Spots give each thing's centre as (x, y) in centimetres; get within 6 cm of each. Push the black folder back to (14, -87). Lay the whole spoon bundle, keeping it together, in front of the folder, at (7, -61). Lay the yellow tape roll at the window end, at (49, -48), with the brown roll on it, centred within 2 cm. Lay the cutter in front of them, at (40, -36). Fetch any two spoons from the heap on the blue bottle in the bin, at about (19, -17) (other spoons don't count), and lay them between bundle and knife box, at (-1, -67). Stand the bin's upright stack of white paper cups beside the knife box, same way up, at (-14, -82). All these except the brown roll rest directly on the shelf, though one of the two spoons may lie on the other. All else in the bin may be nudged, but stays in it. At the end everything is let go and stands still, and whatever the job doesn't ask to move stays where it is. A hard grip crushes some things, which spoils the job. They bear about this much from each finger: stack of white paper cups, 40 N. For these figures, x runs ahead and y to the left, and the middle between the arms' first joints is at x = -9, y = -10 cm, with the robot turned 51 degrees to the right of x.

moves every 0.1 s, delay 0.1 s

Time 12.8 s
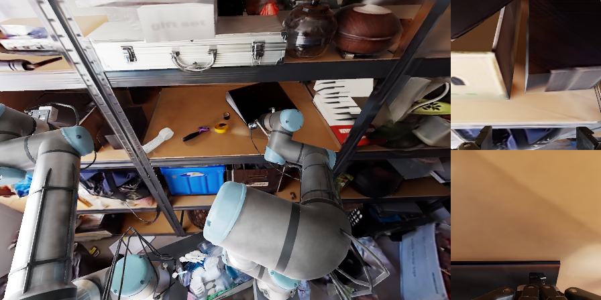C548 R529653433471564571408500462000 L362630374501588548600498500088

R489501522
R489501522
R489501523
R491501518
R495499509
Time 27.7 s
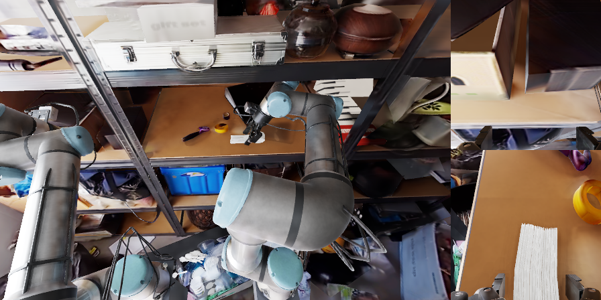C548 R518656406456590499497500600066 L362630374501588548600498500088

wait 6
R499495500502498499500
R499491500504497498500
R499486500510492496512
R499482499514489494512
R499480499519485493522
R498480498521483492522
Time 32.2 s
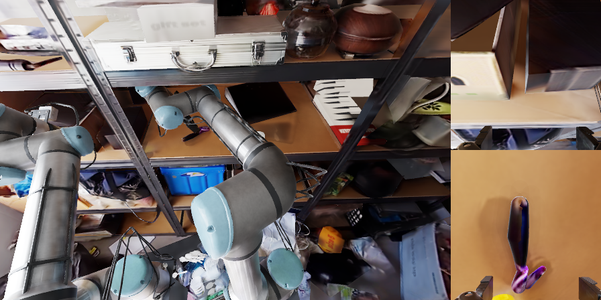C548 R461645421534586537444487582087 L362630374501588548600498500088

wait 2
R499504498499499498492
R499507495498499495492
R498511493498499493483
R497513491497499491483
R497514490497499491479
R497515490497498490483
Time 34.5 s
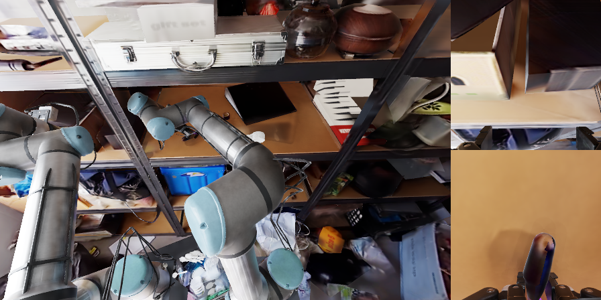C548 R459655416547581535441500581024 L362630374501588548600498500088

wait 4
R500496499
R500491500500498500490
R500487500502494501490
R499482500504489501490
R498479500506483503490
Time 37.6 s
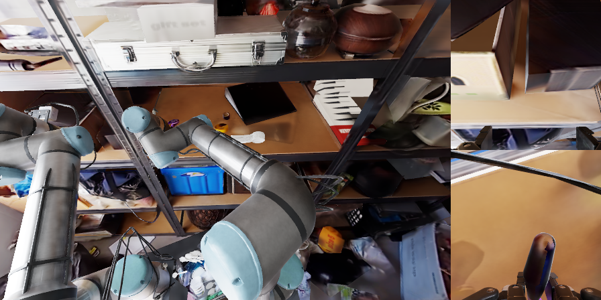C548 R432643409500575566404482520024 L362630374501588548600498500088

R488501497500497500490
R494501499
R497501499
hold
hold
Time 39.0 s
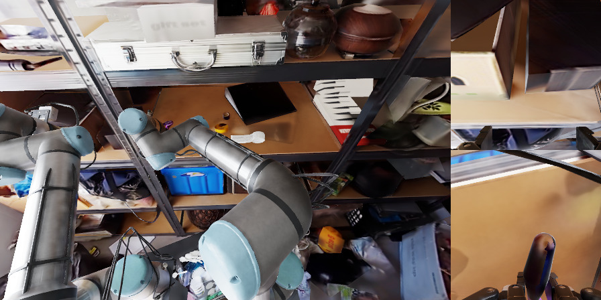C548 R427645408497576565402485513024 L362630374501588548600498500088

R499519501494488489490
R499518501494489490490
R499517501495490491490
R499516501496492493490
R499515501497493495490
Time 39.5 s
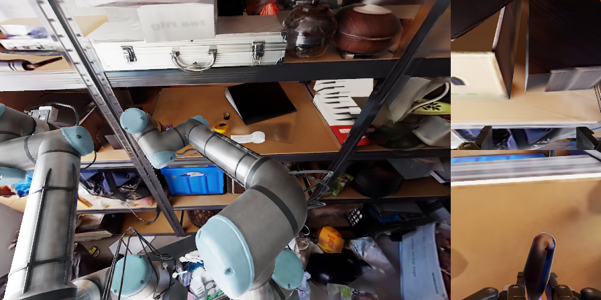C548 R427650408498580560400496502024 L362630374501588548600498500088

R499514500498495496490
R500514500499497498490
R500511500499498499520
R500508500499499499520
R499505500500500500520
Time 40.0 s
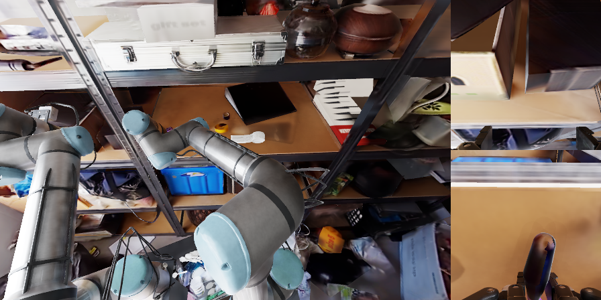C548 R427654408498581559400500497024 L362630374501588548600498500088

R499503500500500500520
R499502500500500500520
hold
hold
hold
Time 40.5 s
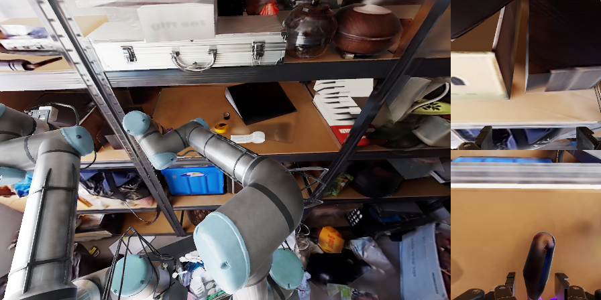C548 R427655409498581559400500497044 L362630374501588548600498500088

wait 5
R501495500
R501490500501499500500
R501485500502496502512
R502480500504492504512
R502478500507488506528
R504479500509485508528
R504478500510483509537
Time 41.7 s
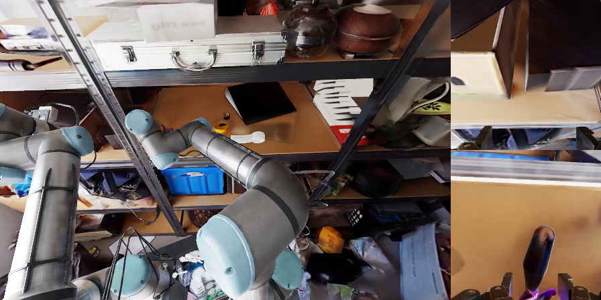C548 R427652408493579560400497492053 L362630374501588548600498500088

R504478499511482510531
R504483499509486507523
R503487499507490505515
R502492500504494503507
R502495500502497502500
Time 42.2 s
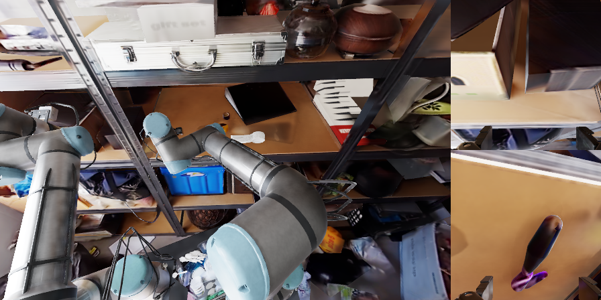C548 R428646408476572565404490476087 L362630374501588548600498500088

R501497500
R501498500
R501498500
hold
hold
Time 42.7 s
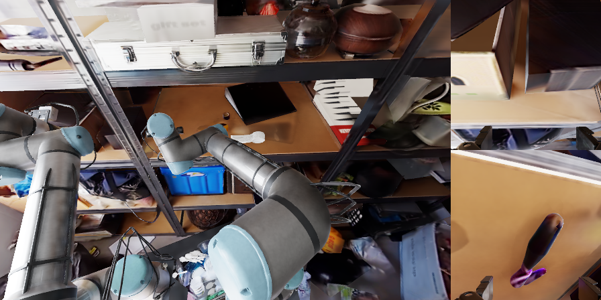C548 R428646408474571565404489473087 L362630374501588548600498500088

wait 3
R518501510500504498500
R562502530501513495500
R621503550502525492500
R613503545502523493500
R651504548502530490500
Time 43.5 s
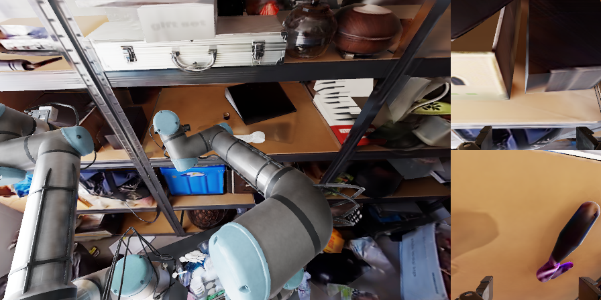C548 R445646417485571569401493486087 L362630374501588548600498500088

R616503533502523492500
R632502529501526491500
R616502521501523492500
R588501514501517494500
R558501507500511496500
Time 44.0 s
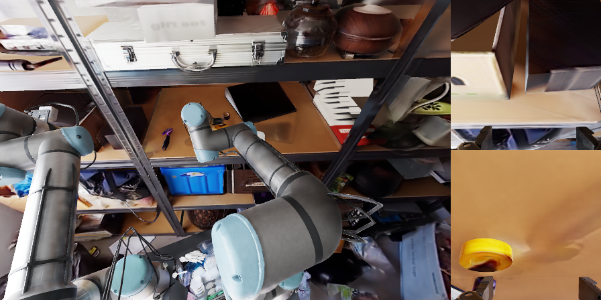C548 R479646428507570571400501509087 L362630374501588548600498500088

R532501503500506498500
R516500501500503499500
R507501501
R503501500
hold
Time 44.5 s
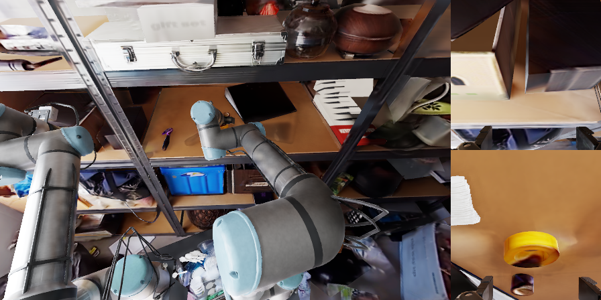C548 R490646429514570570401504517087 L362630374501588548600498500088

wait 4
R499504500499495501500
R500508500498491502500
R501512499497487503500
R502514499496485503500
R502515499496485503500
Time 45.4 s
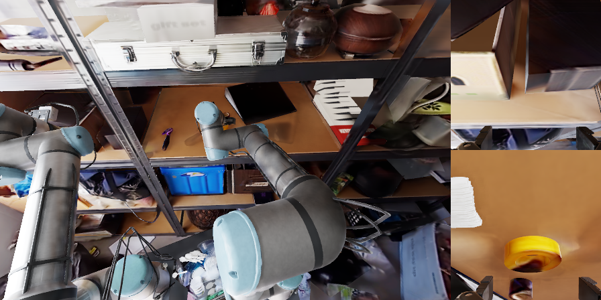C548 R490648429510571570401503511087 L362630374501588548600498500088

R502515499496486503500
R502515499497489502500
R501514499498491502500
R501513499498494501500
R501512500499496501500
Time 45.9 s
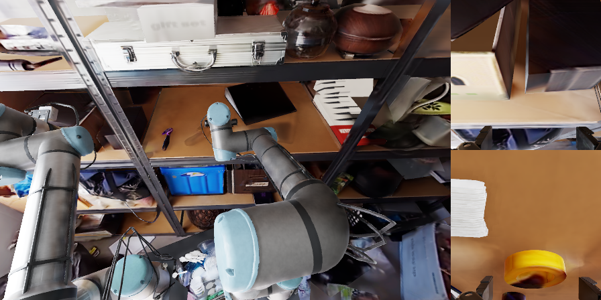C548 R490653429498574567400500497087 L362630374501588548600498500088

R501509500499498500460
R500506500500499500460
R500504500500500500460
R500503500
R500502500500500500460
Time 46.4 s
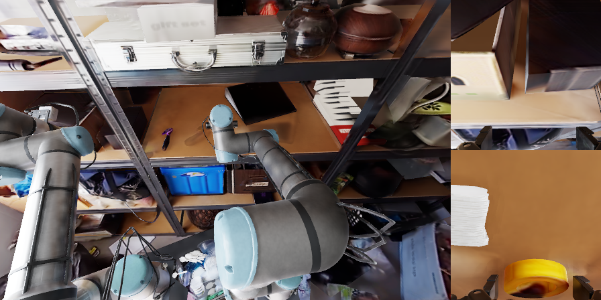C548 R491655429497574567400500495072 L362630374501588548600498500088

R500502500500500500460
R500502500500500500460
R500501500499500500460
hold
hold
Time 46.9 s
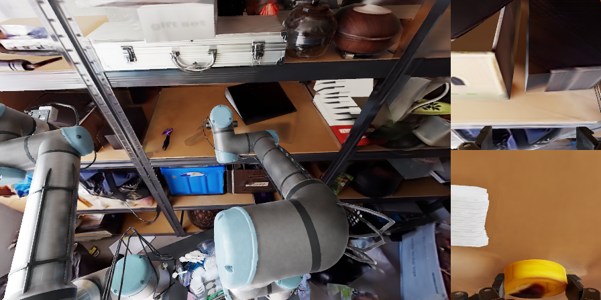C548 R491655429497574567400500495065 L362630374501588548600498500088

hold
hold
R500497500
R500493500
R500489500501500500490
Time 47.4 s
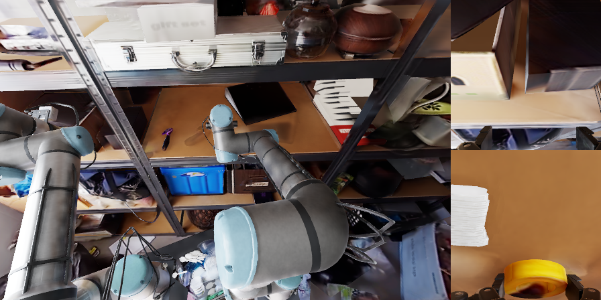C548 R491655429497575567400500495065 L362630374501588548600498500088

R500485499
R500481499
R500480498503500500490
R500479497504500500490
R500479497504500500490
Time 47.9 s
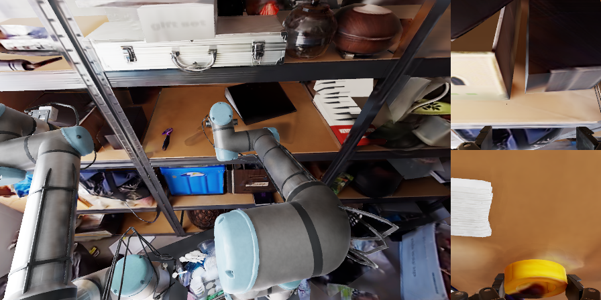C548 R491652428497574567400500495065 L362630374501588548600498500088

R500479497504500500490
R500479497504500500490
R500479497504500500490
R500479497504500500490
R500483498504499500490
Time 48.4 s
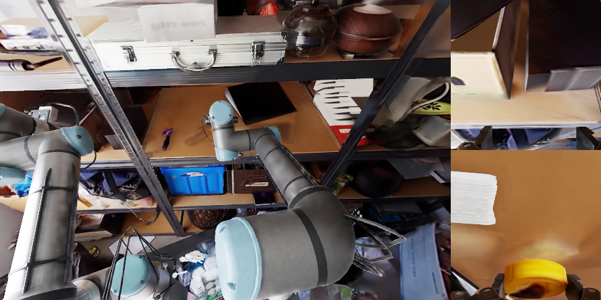C548 R491647427497572570400500495065 L362630374501588548600498500088

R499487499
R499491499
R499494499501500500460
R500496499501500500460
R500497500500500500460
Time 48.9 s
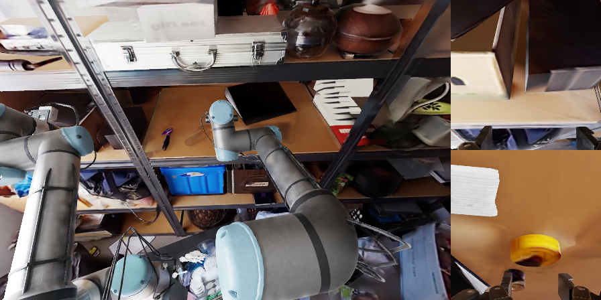C548 R491644427496570572400500495046 L362630374501588548600498500088

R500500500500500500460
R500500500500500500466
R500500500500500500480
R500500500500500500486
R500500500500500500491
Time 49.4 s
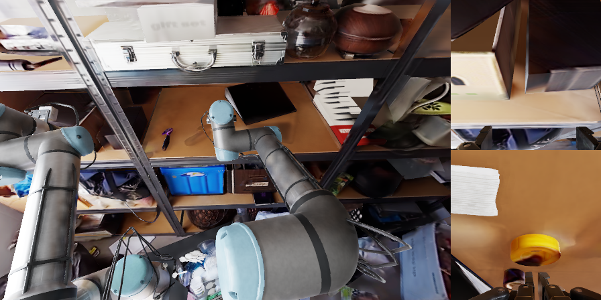C548 R491644427496570572400500495006 L362630374501588548600498500088

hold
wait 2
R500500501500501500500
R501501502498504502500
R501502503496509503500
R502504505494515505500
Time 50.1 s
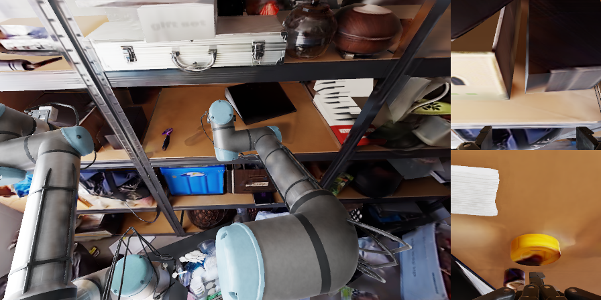C548 R491643427497570571400500496000 L362630374501588548600498500088

R503505506492522506500
R503505507492527507500
R503503507492532507500
R503501506493535506500
R503499505494537505500
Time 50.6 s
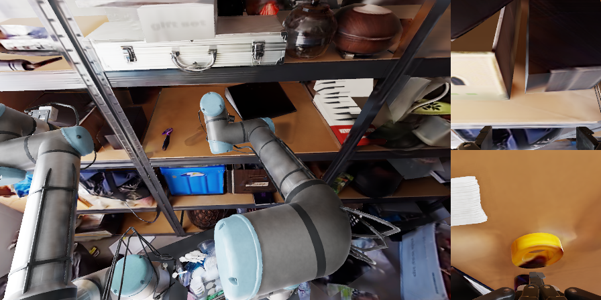C548 R491645429508575565402494519000 L362630374501588548600498500088

R502496504496538503500
R501493503498537502500
R500490502501535500500
R499488501502531499500
R499488501504527498500
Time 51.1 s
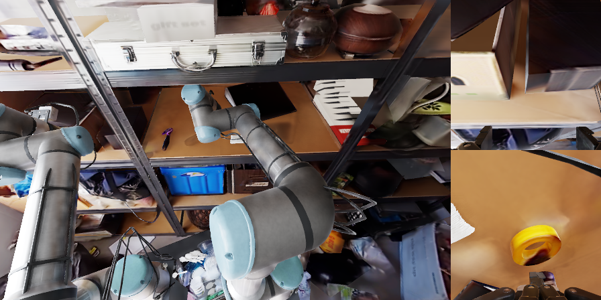C548 R492643430531578554419493558000 L362630374501588548600498500088

R499489501504522498500
R499491501503516498500
R499494501502510499500
R499497500501506499500
R499499500501503500500
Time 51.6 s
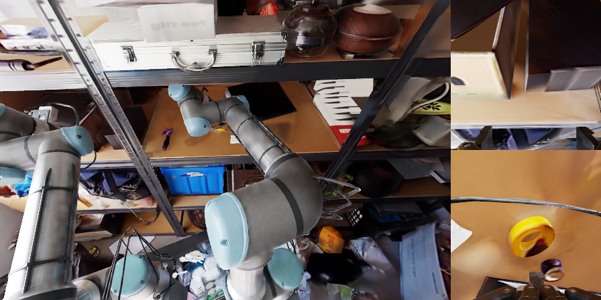C548 R492640430542576550430492571000 L362630374501588548600498500088

hold
hold
hold
hold
R500500500500500500540
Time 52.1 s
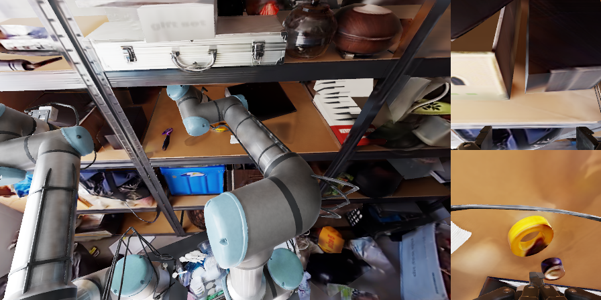C548 R492640430543576549432491573000 L362630374501588548600498500088

R500500500499500500540
R500500500500500500540
R500500500500500500540
R500500500500500500540
R500500500500500500540
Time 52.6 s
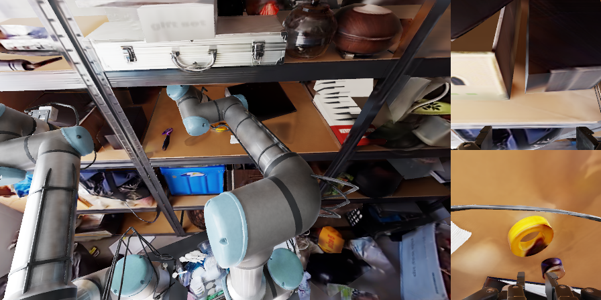C548 R492640430543576549432491573032 L362630374501588548600498500088

R500500500500500500535
R500500500500500500534
R500500500500500500529
R500500500500500500517
hold
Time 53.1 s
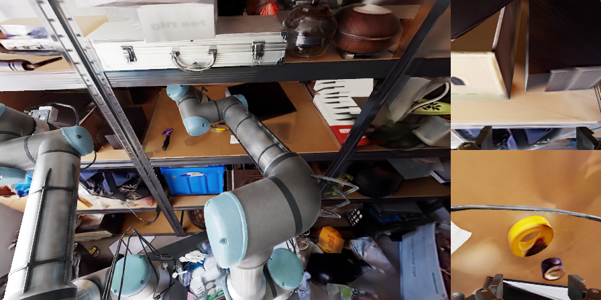C548 R491640430543576549432491573072 L362630374501588548600498500088

hold
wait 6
R501505500499507499500
R501510499498515498500
R501514499497522498500
R501517498497526498500
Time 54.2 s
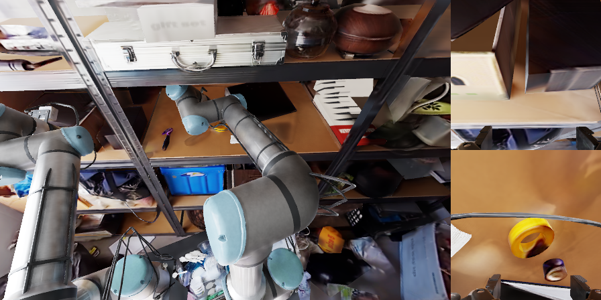C548 R492641430546576546436492576074 L362630374501588548600498500088

R501518498497529497500
R501519498497530497500
R500519497497531497500
R500519497497531497500
R500519497497530497500
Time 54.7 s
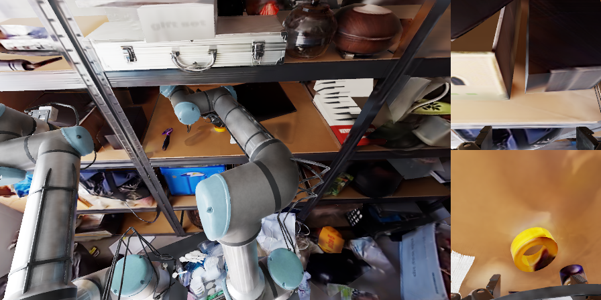C548 R492647430559576528461496592074 L362630374501588548600498500088

R500519497497528497500
R500518498497523497500
R500517498498518498500
R501516499499512499500
R501515499499508499500
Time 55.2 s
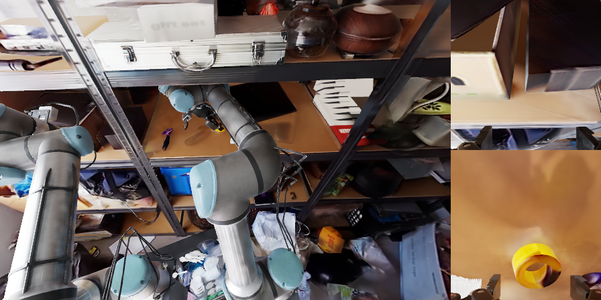C548 R492653429566575508488500599074 L362630374501588548600498500088

R501511500500504499460
R501507500500502500460
R501504500500501500460
R501502500
R501502500500501500460
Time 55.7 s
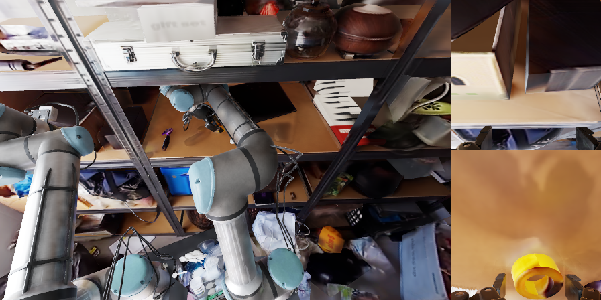C548 R492655429567574506491500600058 L362630374501588548600498500088

R501501500500501500460
R500501500499501500460
R500501500499500500460
hold
hold
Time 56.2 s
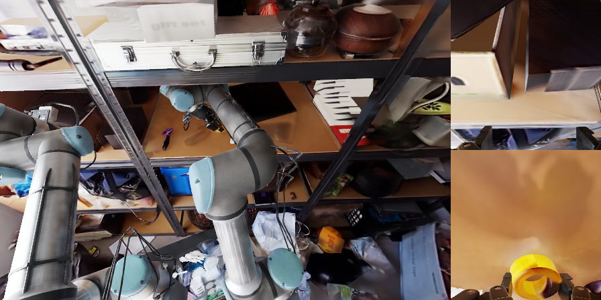C548 R492655429567574506492500600051 L362630374501588548600498500088

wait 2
R500497500
R500493500
R499489500
R499485500500500499490
R498483500500500498490
R498482500
R497481500500500497490
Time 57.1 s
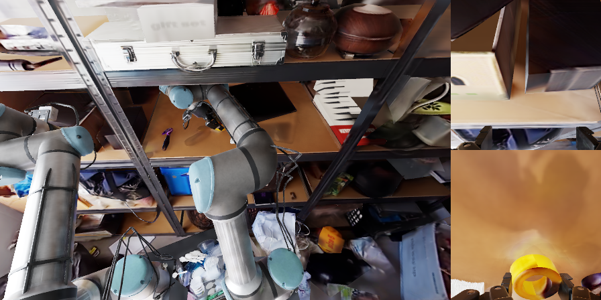C548 R492652429567574505492500600051 L362630374501588548600498500088

R497481500500500496490
R496481500501500496490
R496482500501500496490
R496482500501500496490
R496482500500500496490
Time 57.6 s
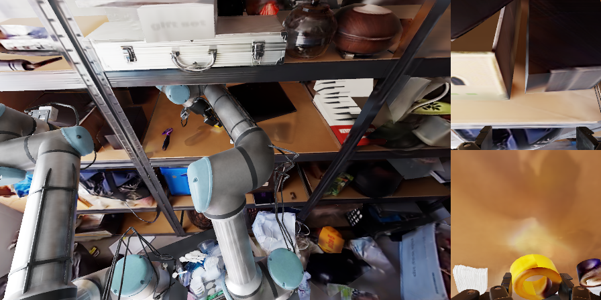C548 R491647429570572505492500600051 L362630374501588548600498500088

R497486500
R498490500
R498494499
R499496500
R499498500
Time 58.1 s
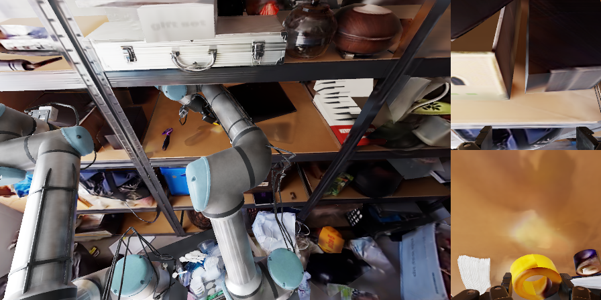C548 R490643429572569505492500600051 L362630374501588548600498500088

hold
hold
hold
R499501500500499501490
R496503502500497502490
R490506505499494503490
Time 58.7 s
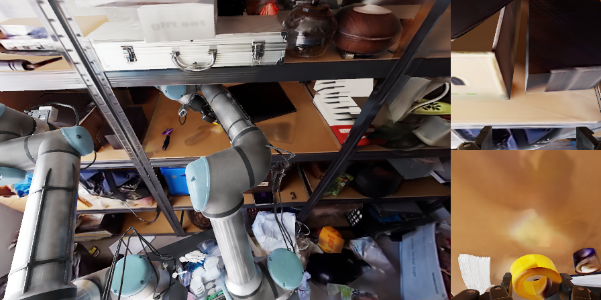C548 R490643429572569506492500600051 L362630374501588548600498500088

R484508508498491505490
R476510512497486507490
R469512515497482508490
R462514519496478509490
R455514521496474510490
